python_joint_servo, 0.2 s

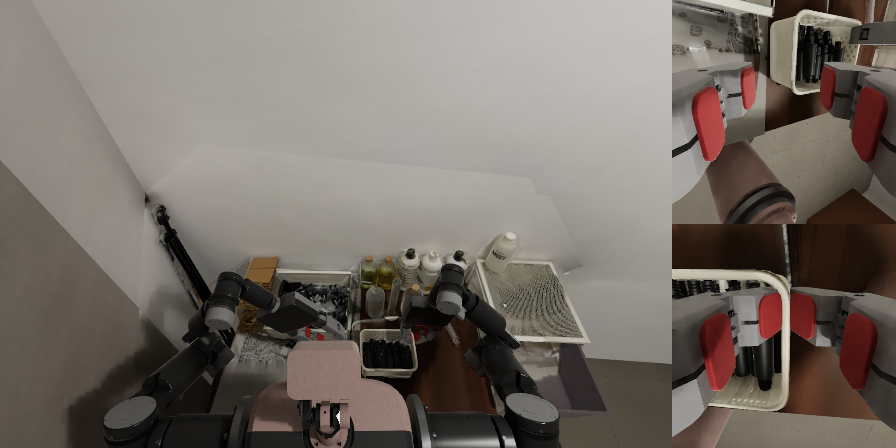R joints -43 80 -138 109 54 -121 -108, 371 -276 83, 0 11 -99, -5 -99 -11, 10. L joints -142 -101 139 -115 -56 109 -94, 320 8 217, 1 -56 -83, -2 -83 56, 65. Camera -126 -27 1223, 69 2 -73, 0 -100 -2
right.servo_j([-0.745, 1.405, -2.401, 1.899, 0.946, -2.119, -1.883])
right.gripper.move(0.010)
left.servo_j([-2.477, -1.760, 2.419, -1.999, -0.982, 1.906, -1.636])
left.gripper.move(0.065)

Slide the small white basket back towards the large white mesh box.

right.servo_j([-0.739, 1.407, -2.401, 1.884, 0.944, -2.113, -1.898])
left.gripper.move(0.064)
